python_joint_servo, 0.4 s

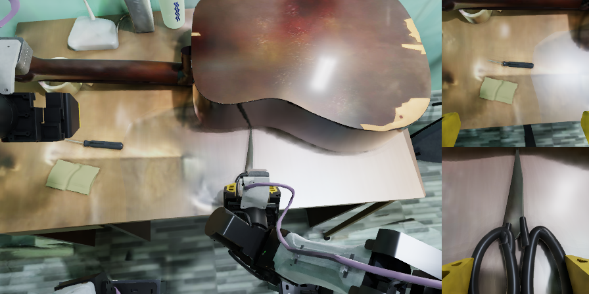R joints 60 87 18 10 48 48, 228 -77 14, 82 -7 -57, -5 -100 4, 67. L joints 12 78 98 -84 5 11, 275 274 299, 45 0 -89, -1 -100 -1, 94. Camera 54 8 716, 37 -2 -93, -3 -100 2
right.servo_j([1.056, 1.519, 0.318, 0.174, 0.843, 0.832])
right.gripper.move(0.067)
left.servo_j([0.207, 1.355, 1.709, -1.465, 0.089, 0.194])
left.gripper.move(0.094)

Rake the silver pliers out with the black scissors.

right.servo_j([0.842, 1.641, 0.414, 0.424, 0.665, 0.549])
right.gripper.move(0.050)
